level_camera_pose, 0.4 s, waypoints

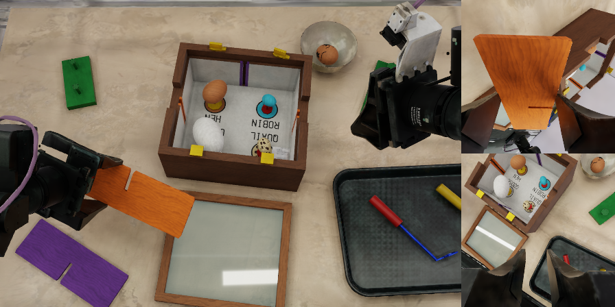R 192 572 297, -46 69 55, 86 19 48, 29. L -212 708 255, 24 82 52, 37 -57 74, 75. Camera 855, 0 92 40, 100 0 0
R548643324454569555586519548029 L447677314524582552537443574075

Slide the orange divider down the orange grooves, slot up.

R527642326429562533561532572030 L473664324533553578520415549064
